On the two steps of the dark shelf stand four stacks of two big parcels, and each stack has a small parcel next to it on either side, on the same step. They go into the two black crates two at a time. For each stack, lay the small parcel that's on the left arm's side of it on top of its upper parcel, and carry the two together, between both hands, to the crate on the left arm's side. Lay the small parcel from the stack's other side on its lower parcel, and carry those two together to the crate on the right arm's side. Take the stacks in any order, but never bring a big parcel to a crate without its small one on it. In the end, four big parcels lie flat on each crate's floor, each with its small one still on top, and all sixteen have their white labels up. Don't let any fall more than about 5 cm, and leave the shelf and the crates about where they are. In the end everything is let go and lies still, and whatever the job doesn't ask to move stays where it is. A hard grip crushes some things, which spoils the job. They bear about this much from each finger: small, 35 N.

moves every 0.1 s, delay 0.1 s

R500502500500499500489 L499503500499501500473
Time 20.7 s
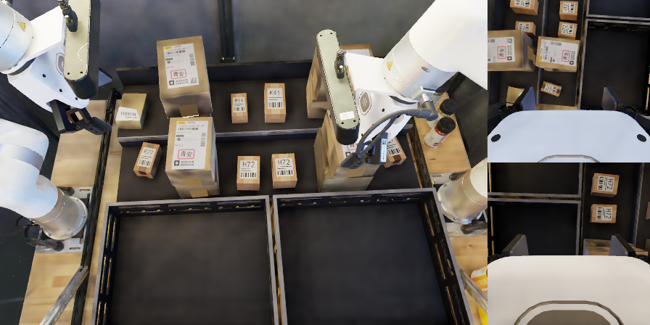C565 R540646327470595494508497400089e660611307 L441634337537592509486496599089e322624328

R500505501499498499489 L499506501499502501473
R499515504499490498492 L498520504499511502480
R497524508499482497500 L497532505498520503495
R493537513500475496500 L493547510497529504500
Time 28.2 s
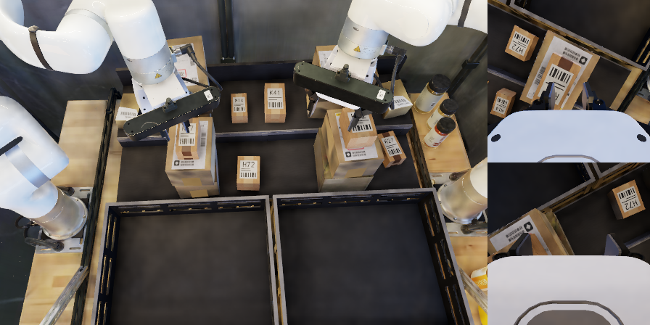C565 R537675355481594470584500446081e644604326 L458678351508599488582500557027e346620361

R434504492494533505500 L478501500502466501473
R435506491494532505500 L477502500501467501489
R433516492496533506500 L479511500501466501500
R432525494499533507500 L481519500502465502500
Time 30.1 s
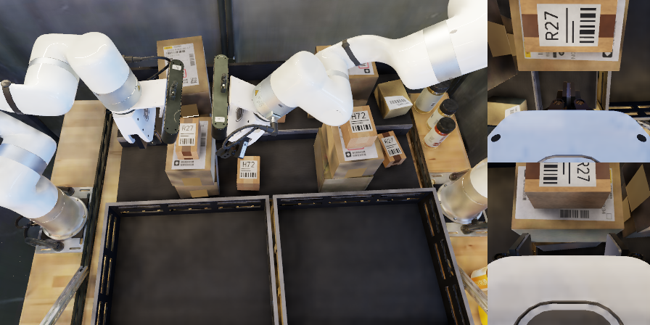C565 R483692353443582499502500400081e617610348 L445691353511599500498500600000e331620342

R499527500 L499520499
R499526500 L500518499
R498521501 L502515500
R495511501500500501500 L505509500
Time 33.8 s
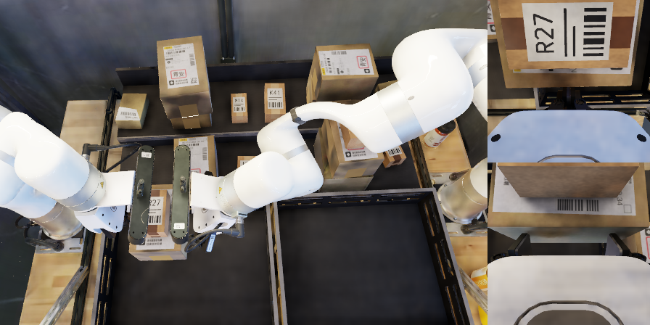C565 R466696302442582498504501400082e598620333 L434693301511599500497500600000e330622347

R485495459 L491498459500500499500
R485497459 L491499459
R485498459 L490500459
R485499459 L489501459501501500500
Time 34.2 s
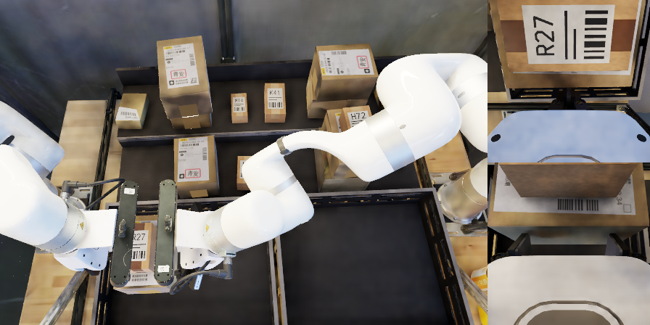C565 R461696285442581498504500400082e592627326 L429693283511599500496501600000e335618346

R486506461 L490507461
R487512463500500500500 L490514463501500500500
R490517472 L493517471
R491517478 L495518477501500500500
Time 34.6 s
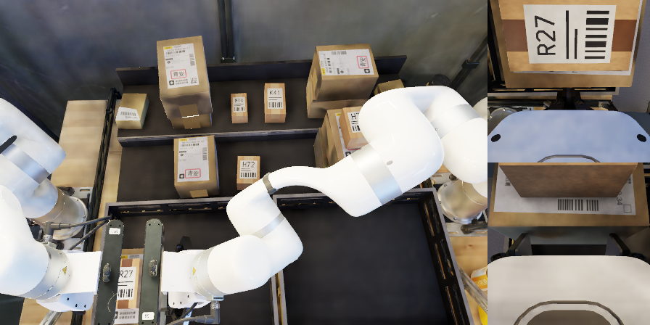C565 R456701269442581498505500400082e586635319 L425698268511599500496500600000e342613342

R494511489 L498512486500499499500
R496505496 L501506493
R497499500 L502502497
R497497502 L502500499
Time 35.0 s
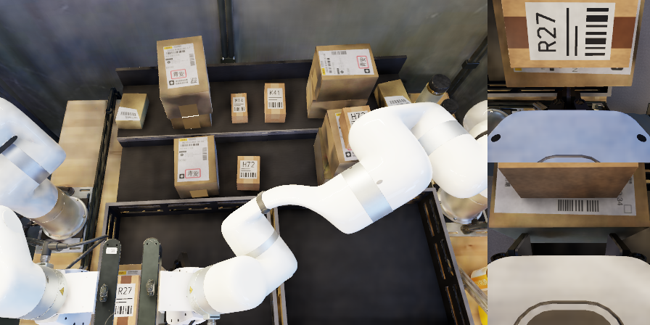C565 R456705266442582498505500400082e584639316 L424702264512599501495500600000e345610340

R497496503 L502498499
R497496503 L502498499
R497496503 L502498499
R497496503 L502498500
R498496503 L502498500
R498496503 L502498499
R497497503 L502499499
R497497503 L502499500
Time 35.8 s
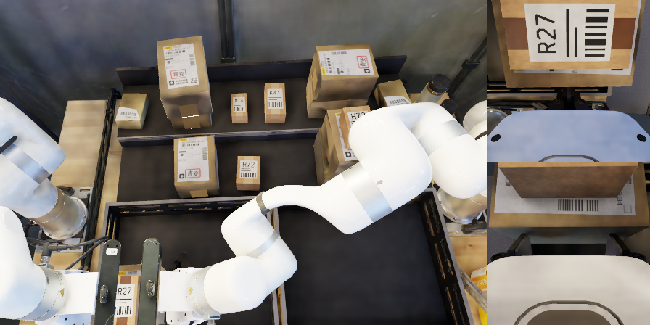C565 R456705266442582497505500400082e584640316 L424702264512599501495500600000e346610339

R498497503 L502498500
R498497503 L502498499
R498497503 L502498499
R497498504 L503500500
R496498505 L503501500
R496507505 L502509501
R496514505 L502516501500499501500
R496521505 L501524502
R497524505501501500500 L502527501
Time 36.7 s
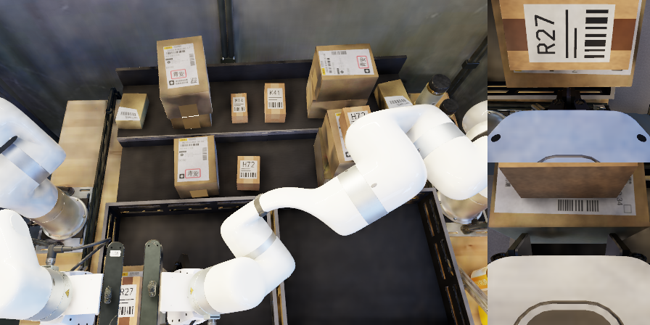C565 R455712265442582497505500400082e583642315 L424708264510599501495500600000e348609337

R497526505 L501529502
R496526504 L501529502
R496526504 L501529501
R497526504 L501529501
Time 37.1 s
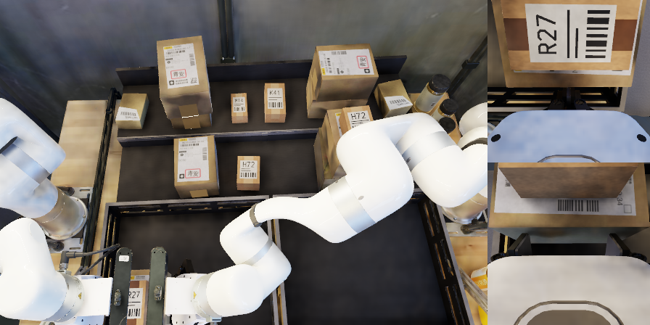C565 R455724266443582498504501400082e581646314 L424721264511599501494500600000e354606333

R497522503 L502525500
R497518503499500501500 L502521500
R496509502 L502512498499500499500
R496502503 L503505498
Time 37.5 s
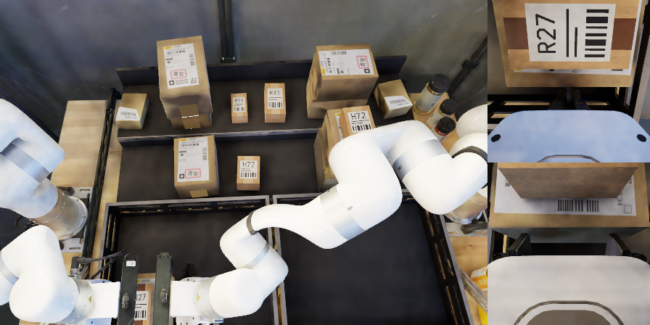C565 R456733265443582497505500400082e579650313 L424729264511599501494500600000e359604328

R496497502 L503501499
R496495503 L503499499
R496494502 L503498498
R496494502 L503498498
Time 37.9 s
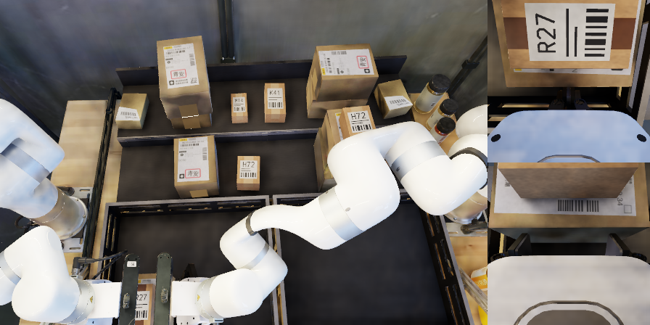C565 R455734265443582497505500400082e579651313 L424730264511599501495500600000e360604327

R496494503 L503498499
R496495503 L503497499
R496495502 L503497498
R497495502 L503498498
R497495502 L503498498
R498497502 L502499499
R500500501500500500500 L500500500
R503499501 L498500500
R505499501 L495499499
R507496503 L498495498
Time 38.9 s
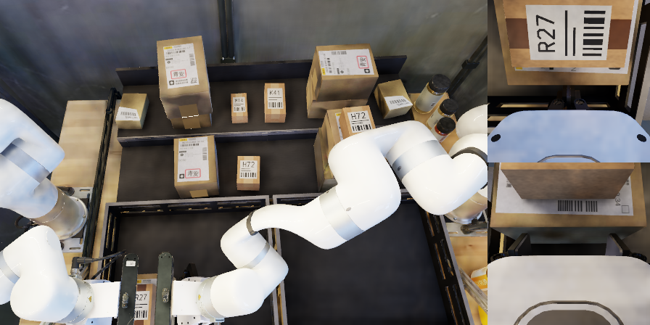C565 R456733266442582497504500400082e580649313 L423730263512599500494501600000e359604328

R508493505 L502490497499501499500
R518475515 L504473495498500498500
R529460523500500499500 L504458496498499498500
R540446532499501498500 L511445499497499497500
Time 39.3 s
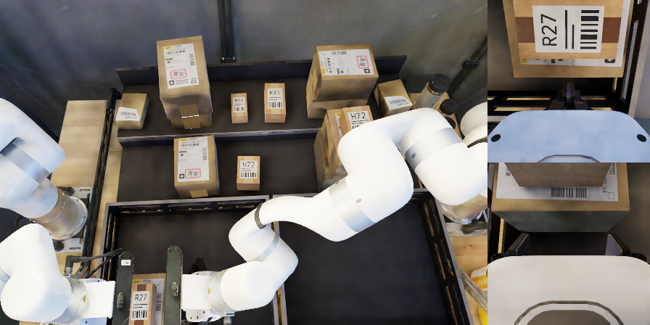C565 R464725271443582497505500400082e587637317 L423720263512599500494501600000e353606332

R549441535 L516441506498499497500
R552440536499501498500 L530441518499498497500
R553439536498501497500 L540442530500498498500
R552438535 L546452537499497498500
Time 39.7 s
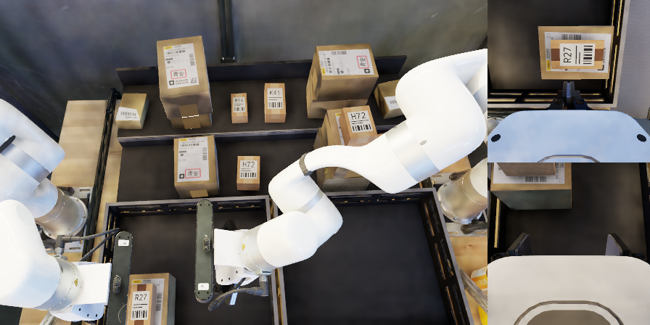C565 R484701288447585496503498400082e608615327 L433697272514599501494500600000e345610338

R552439534499500499500 L549461539499497498500
R552443535500499497500 L549480541500497499500
R551445537501499498500 L551492540500498498500
R551459539501499498500 L550500541500498499500
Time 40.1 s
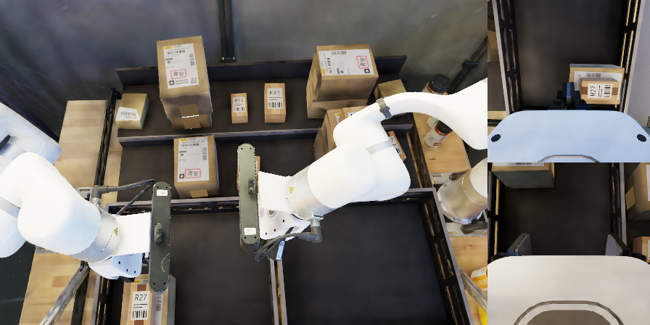C565 R506679303452587495505497400082e636605332 L454687289517598502493499600000e348608334

R552474540502499498500 L551501539500498498500
R552489542501500497500 L551502540500498498500
R551495541501500497500 L552502540500498498500
R550497541501501498500 L552501540500498498500
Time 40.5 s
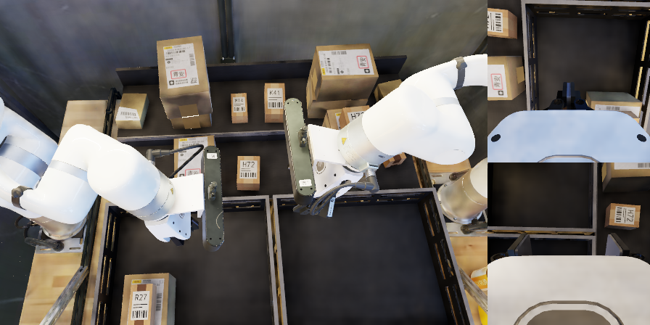C565 R528673319457590496507499400082e660606331 L476687305521598502491500600000e360604330

R550497540500501498500 L552501540500498498500
R551497541500500498500 L553501541500497497500
R551498542500500498500 L554501542500497497500
R551498541500501498500 L553501542500498497500
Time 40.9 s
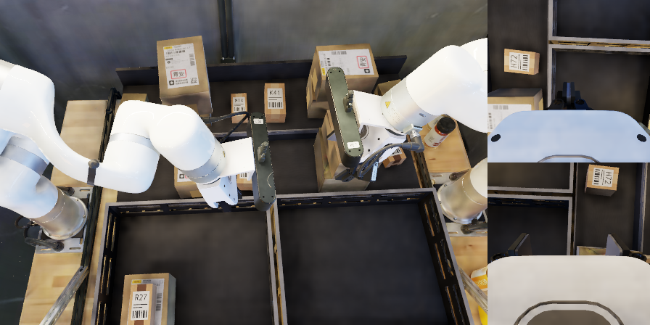C565 R549673336461592497509500400082e680613330 L498687321525597502490501599000e377603326

R551498540500501497500 L554501542500498497500
R551499539500501497500 L555501542500498497500
R551501539499501498500 L556500543501498497500
R544513531499500499500 L554500542502499497500
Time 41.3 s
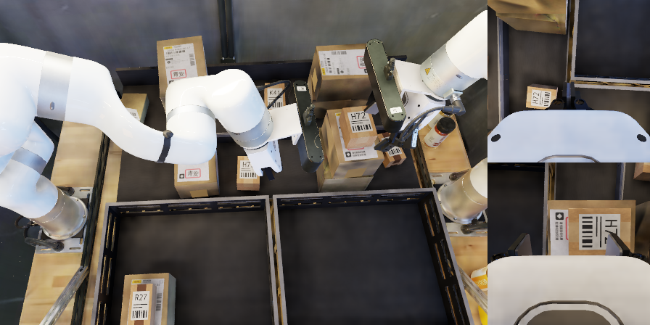C565 R571674353467594497510501400082e694623327 L521686338530595502488502599000e397606324

R537524524499500499500 L554501541
R524532513 L547501535
R511533506 L541501530501501499500
R504524501 L524502517
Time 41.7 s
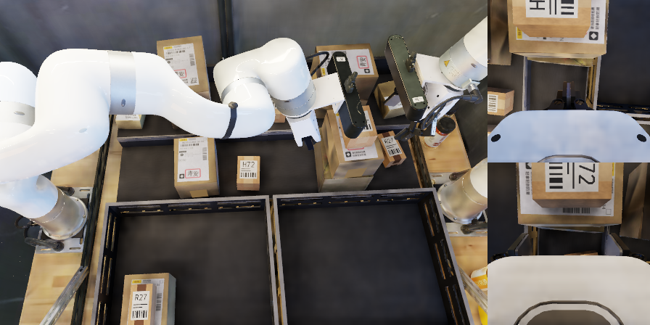C565 R581685360467594497510500401082e701631323 L540686353532595503489501599000e414614324

R500513500 L512502508
R499504501 L504500501
R500502501
hold
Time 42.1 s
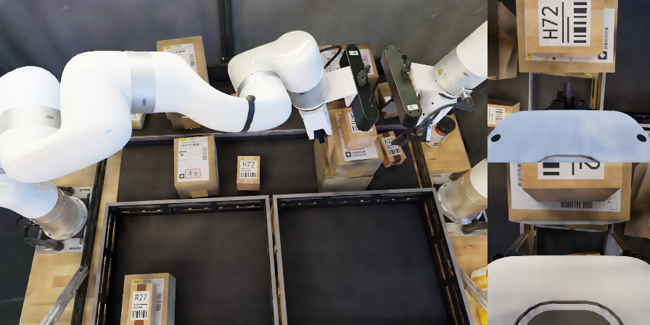C565 R581688360468595496510500400082e701631322 L542687355532595503489500599000e419617325

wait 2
R501506500 L499506501
R502511499500499499500 L498511500500500501500
R502518499 L498519500
R500523500 L501523500
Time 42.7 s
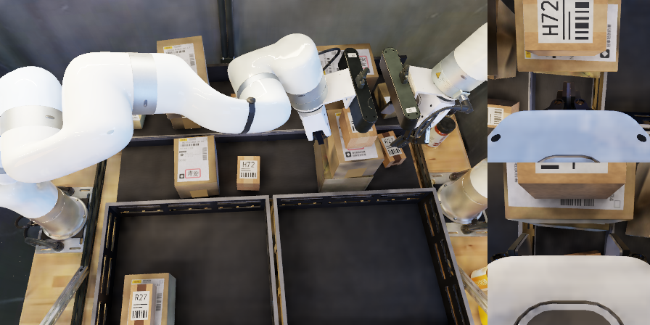C565 R581692360468595497511500401082e701631322 L542690356532595503489500599000e420617325

R500522499 L501522500
R498518499 L503517500
R495510499 L505510501
R495506499500500500500 L506506501
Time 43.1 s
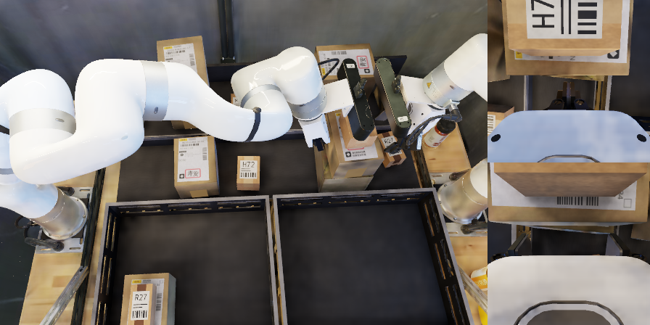C565 R580699360468595496511500401082e699629322 L543698356531595503489500599000e422619325

R495502499 L506502500
R496501499 L506500500
R495498500 L505497500500500499500
R495495500500500501500 L505494500501500498500
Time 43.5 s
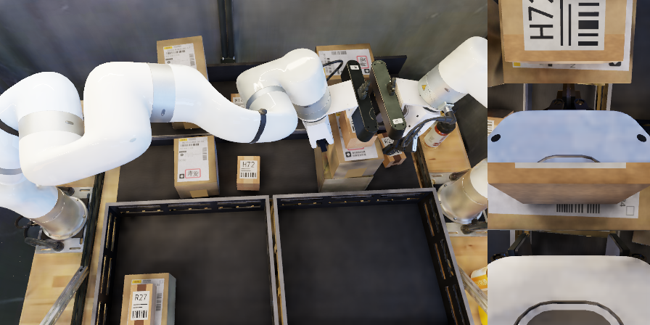C565 R578699360468595497511500401082e698627323 L546698356531595503489500599000e424621326

R497491500 L504491500
R497487500501500502500 L504486500
R497488501 L504485500
R498490500 L504487500
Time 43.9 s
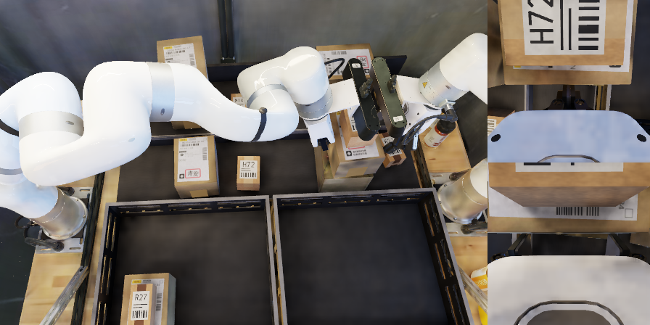C565 R578697360467594497511501401082e698627323 L546696356531595504489500599000e423620326

R498493500 L503490500
R498495500 L503492500
R498497500 L503494500
R498498500 L503495500
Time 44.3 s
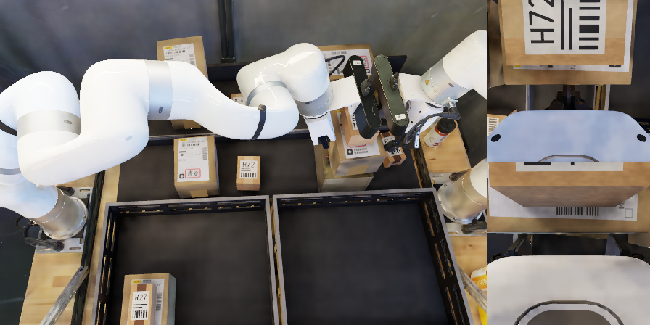C565 R578695360467594497510501401082e698628323 L546695356531595504489500599000e423620326

R498498500 L503495500
R498498500 L503495500
R498498500 L504495500
R498498500 L504495500
R497495499 L502492499
R496492499 L501489498
R490492496500499500500 L494489495
R484495492 L487492493500501499500
R475498488 L477494489
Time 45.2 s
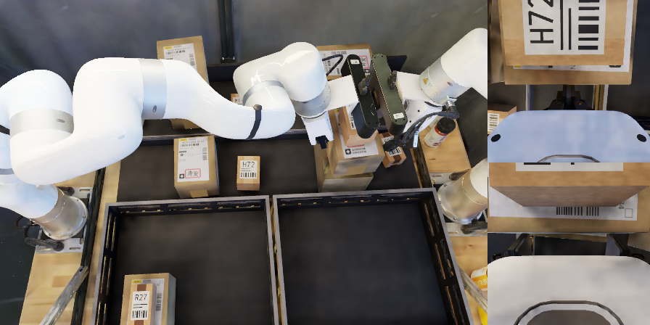C565 R575693358467594497511500401082e695624325 L542693354531595504490500599000e419617325

R469499485 L471494487500501500500
R464499483500499501500 L466494485500501501500
R461499483500499502500 L465494484
R460500482500499502500 L464495484499500501500
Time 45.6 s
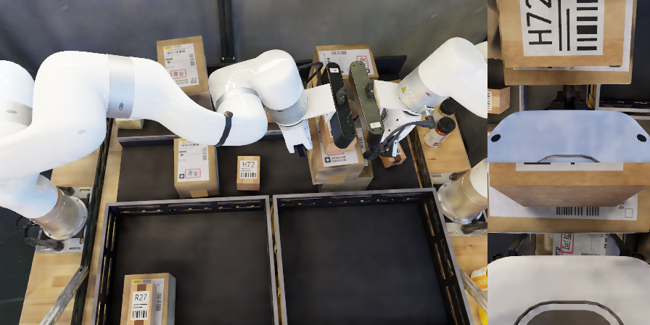C565 R561693352466594496510500401082e684616329 L528692348529596504491499600000e407610324

R459499482500500503500 L464495484499501501500
R459498482500500503500 L464494484500501501500
R458497481501500503500 L464494483500501501500
R458498481501499504500 L465494483499501501500
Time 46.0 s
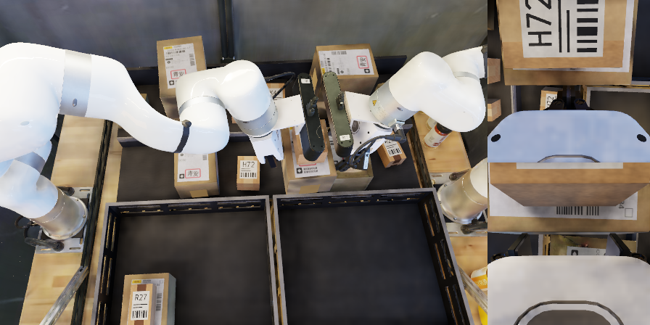C565 R544694345462593497509500400082e669608332 L512692342525597503491499600000e393605324

R458497480500499504500 L465495482499501502500
R458497481500500504500 L465494483
R457497480500499504500 L465494483500501501500
R457497480500499504500 L465494482499501501500
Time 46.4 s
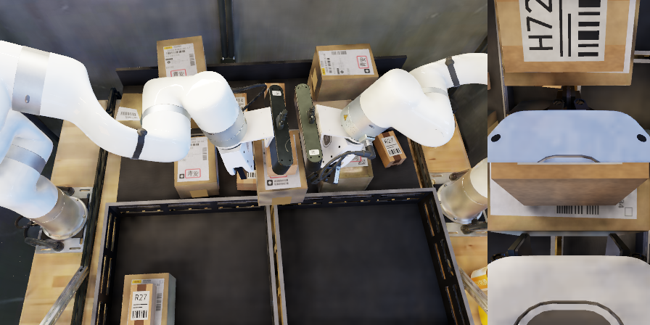C565 R528694338458591497508500400082e654605333 L496692334521598502492499600000e379603326

R457496481500500504500 L466495483499501501500
R457495481500499504500 L466494483500501501500
R456495480500499505500 L466494482500501501500
R455495480500500505500 L465494482499501501500
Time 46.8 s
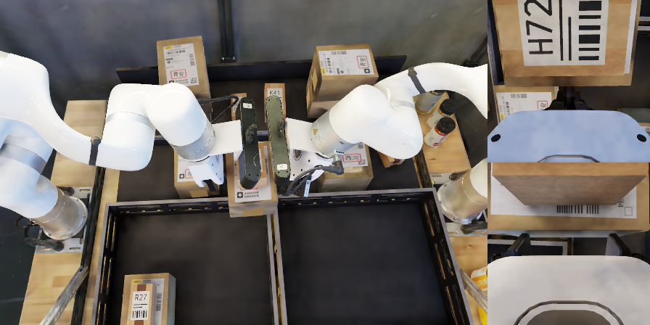C565 R512694330454589497508501400082e639604334 L480691327516599501493500600000e365604328

R456495481500500505500 L466494483
R456494481500500505500 L466494483500501500500
R456494481499500505500 L467494482500502501500
R456494481499500505500 L467495482500502501500
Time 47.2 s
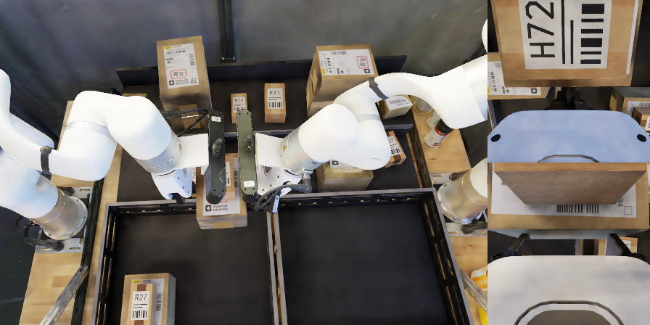C565 R496694323450586497507501400082e624607335 L464691320512599501494500600000e351607330

R456494481499500505500 L467495483500501500500
R455493482499500505500 L466495483499501500500
R456494482499500504500 L466495483499501501500
R456498483499501504500 L466499484
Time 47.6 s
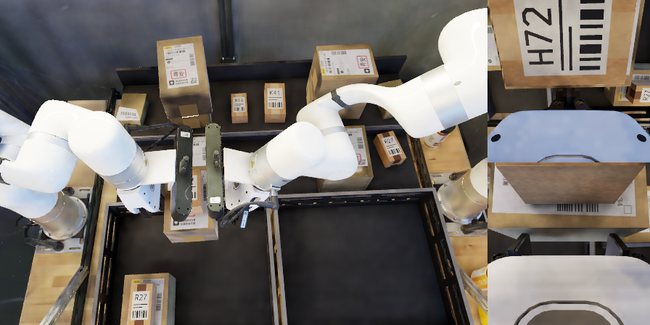C565 R479695315446584497506501400083e610612335 L447691313508600500494501600000e338613333

R456502483500501504500 L466503484500501500500
R459509485500500503500 L467510485500501500500
R462514486499500503500 L468516486500501500500
R470518489 L475520489501500500500
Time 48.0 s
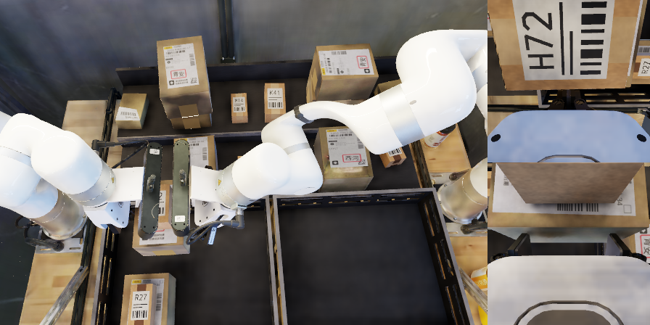C565 R464700308444582497506500400083e598621332 L432696306505600500495501600000e327621337

R476520492 L481521492
R485522496 L489523496500500500500
R492522498 L495524499
R496524499 L499526500
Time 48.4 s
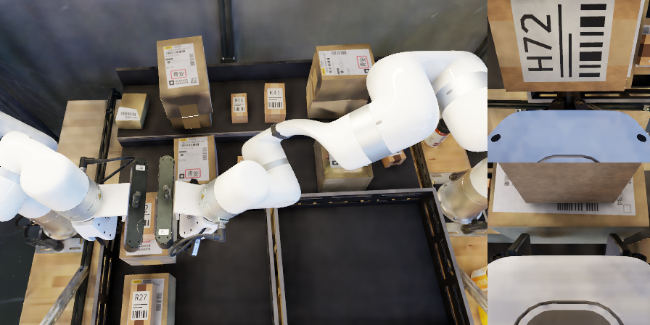C565 R458710306443582497505500400083e590628330 L426707304504600500494500600000e324625339

R497525500 L500527500500500500500
R498526500 L500528500
R498526499 L501528500
R498525499 L501527500
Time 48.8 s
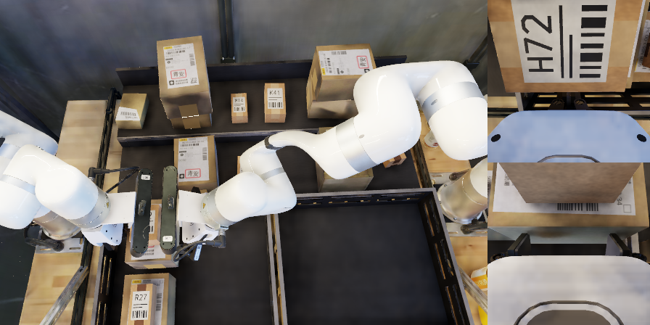C565 R458722306443582497505500400083e586633329 L426719304504600500494500600000e327622338

R498525499 L501527500
R498521499 L502523499
R498516499 L502518499
R497507499 L503510499500500499500
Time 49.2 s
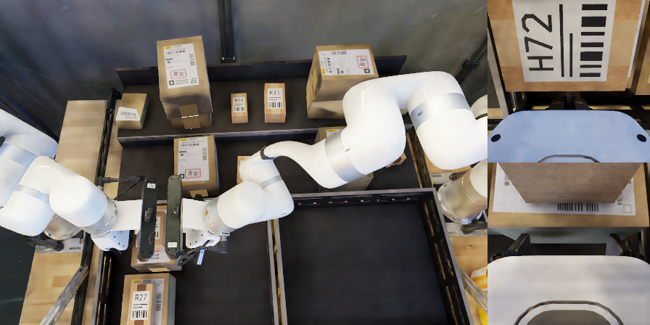C565 R458732306443582497505500400083e583637327 L426729304504600500494500600000e333616336

R496501499500501502500 L504503498
R496497498 L504499498
R497495499 L504497498
R497495499 L505497498
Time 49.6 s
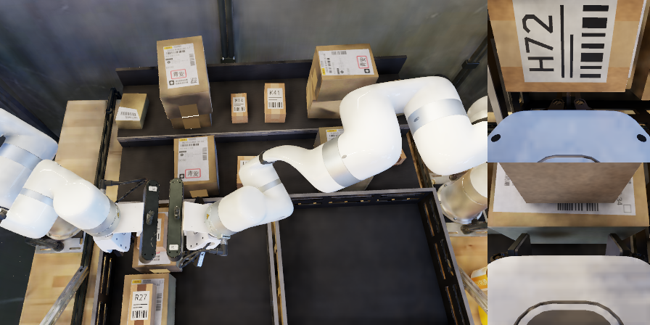C565 R458734306442582498504500400083e582638326 L426730304504600501494500600000e336614335

R497495499 L505497499
R497495499 L505496499
R497494499 L505496498
R497494499 L505496498
R497495499 L505496498
R499497499500500500500 L503498499
R501500499 L501499499
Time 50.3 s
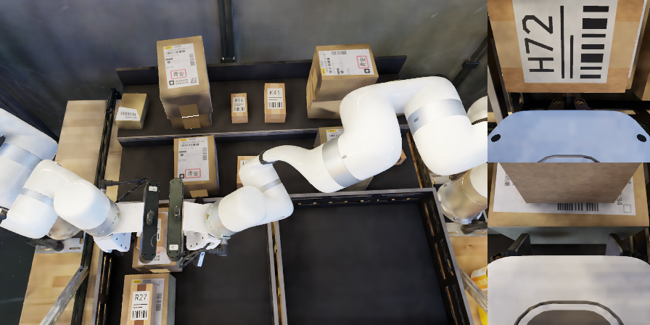C565 R458734306443582498504501400083e582638326 L426730304504600501494500600000e335615335

R503499499 L498499499
R506499499 L496499499
R503494499 L498497501
R500489498499499500500 L502494503499499498500
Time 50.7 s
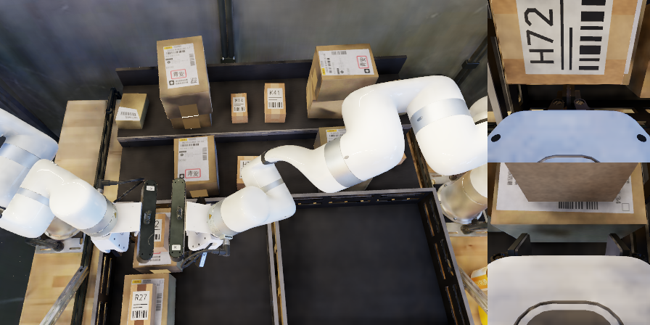C565 R459733306443582498504501400083e584636326 L425730304505600500494500600000e331618336

R499468499 L505482513499494496500
R500451501499501501500 L504472523500491495500
R507440513499506500500 L503463535500485494500
R516442527500509497500 L500460545500480495500
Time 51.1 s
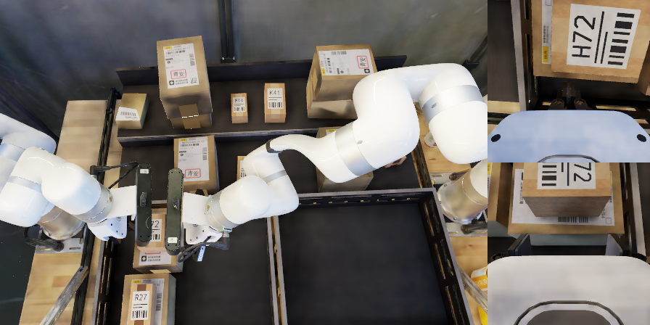C565 R461717308443582499501500400083e589629329 L425720315508600502481499598000e319629332

R525460546499517493500 L498468549500478495540
R531476554498524490500 L495478551501477495540
R535492560497528487500 L493490551502475496540
R534495561495530487500 L494497551502475496540
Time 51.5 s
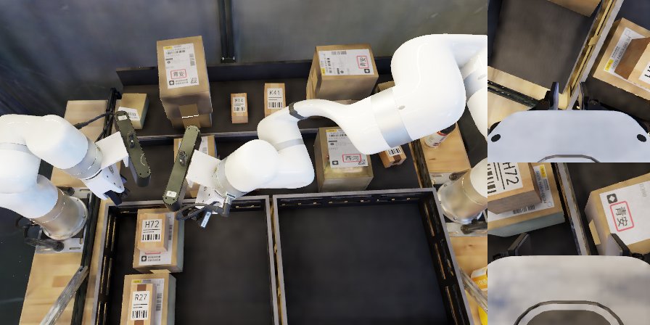C565 R474707329459590513468499405083e599620332 L423711337512599509448499585040e310642315

R535498562493531487500 L493502550502476497540
R535498561491531488500 L493503549502476498532
R535498561490531490500 L493503549502477499516
R535498562490531491500 L494503549503477499506
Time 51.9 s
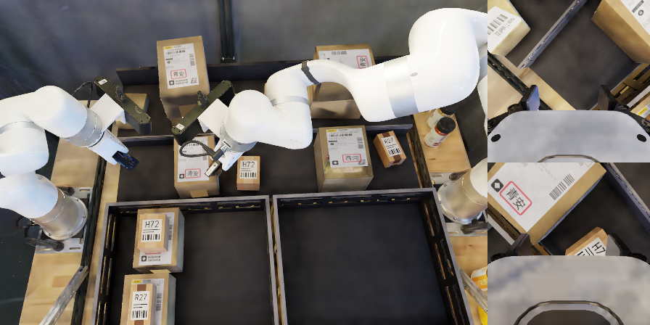C565 R489707355485598513428498431083e601618337 L420711359512598518421498561084e319635299

R536499561488531491500 L495502550504476499500
R536499562487532492500 L495502551503476499500
R537500562487531494500 L496502550503478499500
R537500561487529496500 L496502549504479499500
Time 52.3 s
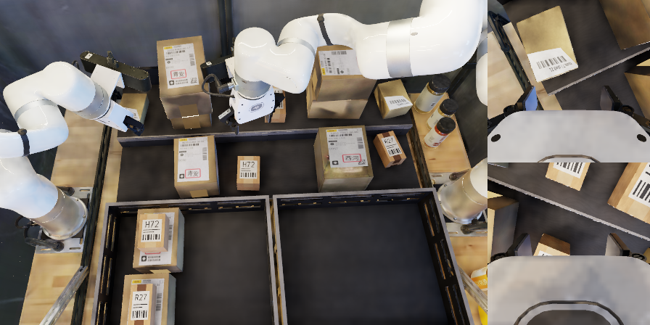C565 R505707380500600497404499471083e603618346 L419711381508596528404499529085e336620296

R534501553489524497500 L498501540503484499500
R531503546491519498500 L499501531502488500500
R519507527495510499500 L500500518502493500500
R510510515498505500500 L501500509501497500500
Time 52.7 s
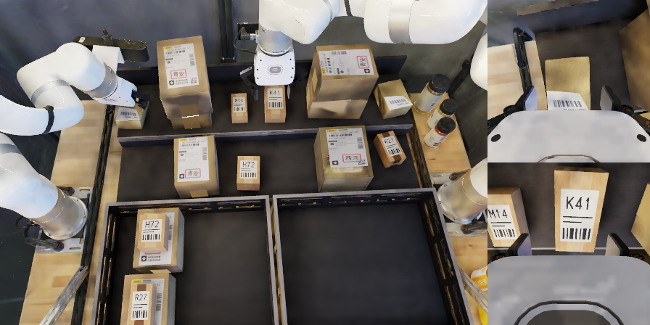C565 R518708399500599484400500499083e604618353 L418711395503594533401499511085e350610300

R502507502 L501500503
R502503501
hold
hold
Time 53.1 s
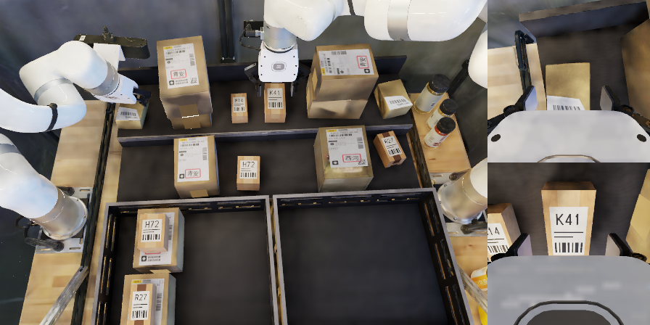C565 R518710399500598483400500500083e604619354 L418711396503594533400500509085e352609302

R500504499 L499506499
R501509498 L497511498499501501500
R501516498 L496520497
R501521498 L498524499
R501521498 L498524498
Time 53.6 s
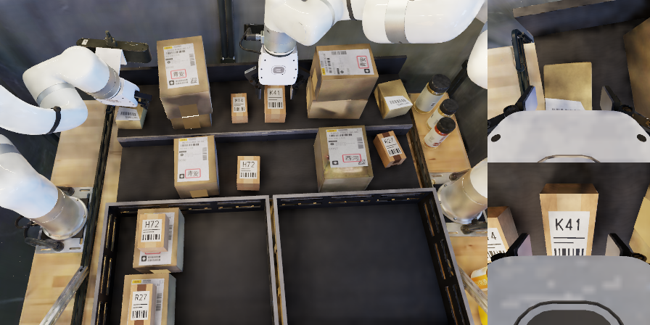C565 R518716399499599483400499500082e603619354 L418717396503594534401500510085e355608304

R501518499 L500520498
R500511500 L501513499500500500500
R500507500 L500508499
R499502500500500500467 L500503500500500499470
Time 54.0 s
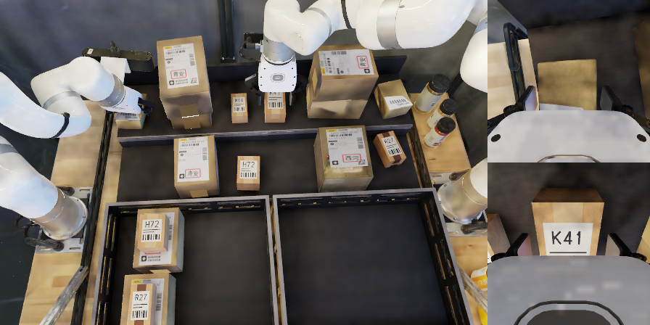C565 R518721399500598483400500500082e602621355 L418722396503594533401500510085e360606308

R499500500500500500467 L501500500500500499470
R499499500500500500476 L500500500500500500479
R500499500500500500493 L500500500500500500492
R500500499500500500494 L499500499500500500493
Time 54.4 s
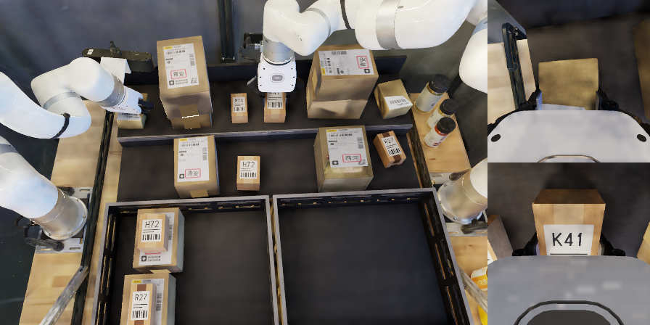C565 R518721399500598483400500500056e602621355 L419722396504594534401500510062e360605308

R500500499500500500494 L499500499500500500493
R500500500500500500504 L500500500500500500493
L500500500500500500504
hold
R499496501 L502495501500500499490
R498492502501500501500 L504491502501499498490
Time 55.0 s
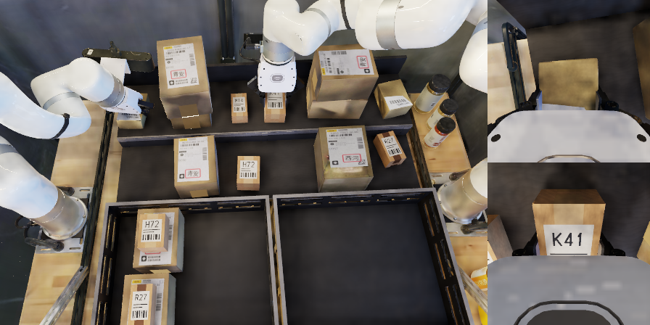C565 R518720399500598482400500500056e602621355 L418722395504594533401501510062e359606307

R497477503 L505475503502499498504
R497464502 L504462503
R495453503502497502500 L506450506503501497500
R496450504502494502500 L504448504502501498500
